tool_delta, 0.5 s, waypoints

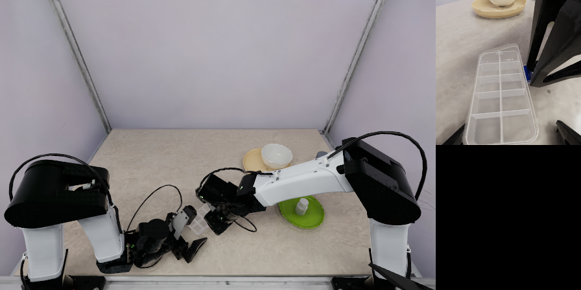R -8 615 367, -31 90 30, -71 -1 -71, 21. L -75 638 350, 66 45 60, 66 2 -75, 91. Camera 653, 0 63 77, 100 0 0

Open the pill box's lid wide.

R490501478501513500495 L510485461504501496501
